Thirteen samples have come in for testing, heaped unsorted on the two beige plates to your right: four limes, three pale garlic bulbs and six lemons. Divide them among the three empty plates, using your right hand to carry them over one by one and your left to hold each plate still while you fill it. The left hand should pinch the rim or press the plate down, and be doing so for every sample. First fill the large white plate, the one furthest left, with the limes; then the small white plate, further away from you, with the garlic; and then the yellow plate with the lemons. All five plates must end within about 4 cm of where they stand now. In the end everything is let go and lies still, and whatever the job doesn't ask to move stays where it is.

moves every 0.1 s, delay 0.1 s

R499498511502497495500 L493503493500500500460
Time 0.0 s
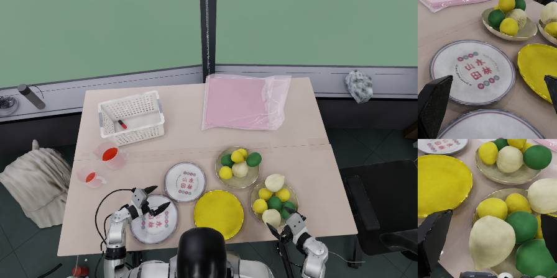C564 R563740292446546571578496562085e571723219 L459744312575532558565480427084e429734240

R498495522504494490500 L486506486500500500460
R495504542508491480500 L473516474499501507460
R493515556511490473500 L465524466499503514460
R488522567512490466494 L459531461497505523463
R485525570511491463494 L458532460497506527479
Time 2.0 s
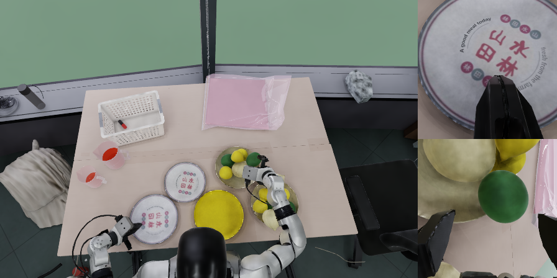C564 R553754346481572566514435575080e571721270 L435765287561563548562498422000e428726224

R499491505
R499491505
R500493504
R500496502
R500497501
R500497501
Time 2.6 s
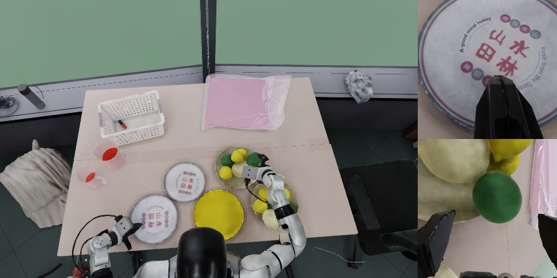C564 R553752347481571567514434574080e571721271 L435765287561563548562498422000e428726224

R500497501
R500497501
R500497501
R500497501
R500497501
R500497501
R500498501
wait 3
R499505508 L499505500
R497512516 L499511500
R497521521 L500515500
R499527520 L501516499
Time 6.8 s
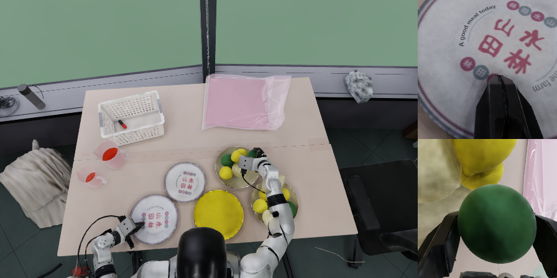C564 R550754357482571568513433573062e563720279 L436772289563560549560503420000e428730228

R495492498 L500510494495498500500
R491483497 L500510494495498500500
R480471491500498502490 L499510494495498500500
R471463487500497504490 L499510493495498500500
R455468474498494506490 L499510494495498500500
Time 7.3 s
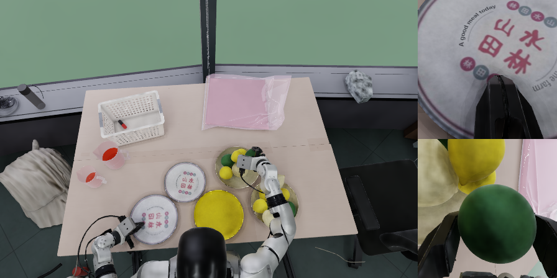C564 R547748355481571568513434574062e564719279 L436772289563560549560503420000e428730228

R444478463496491508490 L500510494495498500500
R436490456494488510490 L499510494495498500500
R435499454491487511490 L500510494495498500500
R433508454488486512490 L499510494495498500500
R435514454486485512490 L500510494495498500500
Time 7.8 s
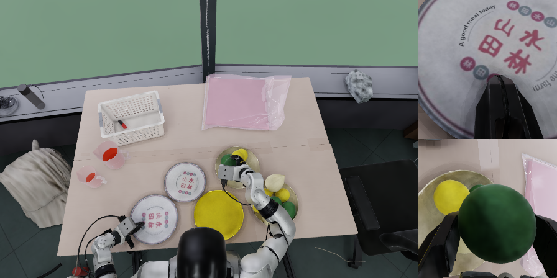C564 R522740340461571559509440579062e563721279 L436772289563560549560503420000e428730228

R435519455484484512490 L499510493495498500500
R436522456483483512490 L499510494495498500500
R436524456483482512490 L499510494495498500500
R437525456483482512490 L500510494495498500500
R437525458483483512490 L500510494495498500500
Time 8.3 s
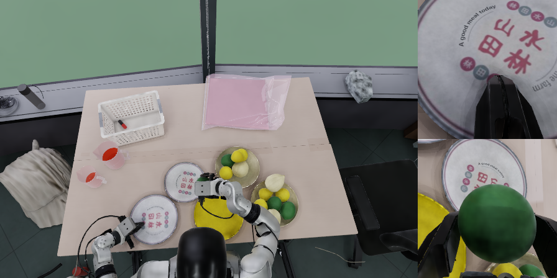C564 R492747321436571530498460592062e552729281 L436772289563560549560503420000e428730228

R436525458484483512490 L500510494495498500500
R435524459485484511490 L499510493495498500500
R435523459486485510490 L499510493495498500500
R435522460488486509490 L499510493495498500500
R437522462490488508490 L499510494495498500500
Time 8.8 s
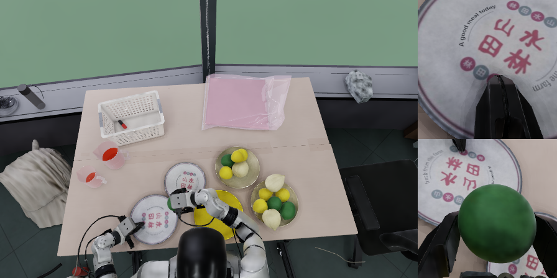C564 R464756305421561499482478596062e535736279 L436772289563560549560503420000e428730228

R447520467493491506490 L499510494495498500500
R455518472496492504490 L499510494495498500500
R467516479498494502490 L500510494495498500500
R475515483499496501490 L500510494495498500500
R484514488 L500510494495498500500
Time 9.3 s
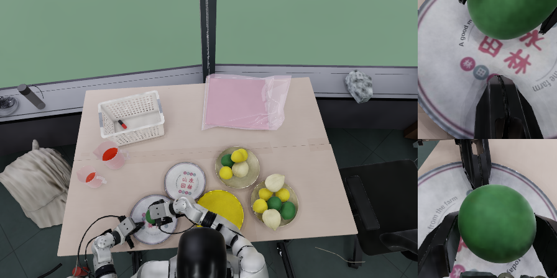C564 R444764295418555486474485595062e520736276 L436772289563560549560503420000e428730228

R488511489 L499510493495498500500
R492505491501497501514 L499510493495498500500
R495504491500498500514 L499510493495498500500
R497504491499498500511 L499510493495498500500
R496501491 L499510493495498500500
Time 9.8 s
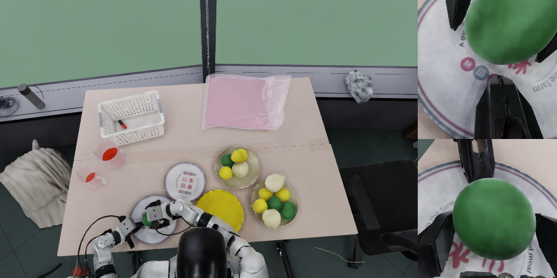C564 R441767294417554486474484595073e517735275 L436772289563560549560503420000e428730228

R496500490 L499510493495498500500
R495499490 L500510494495498500500
R495499490 L500510494495498500500
R496499491 L499510493495498500500
R495499491 L499510493495498500500
R495499490 L499510493495498500500
R496499491 L499510493495498500500
R495498490 L499510493495498500500
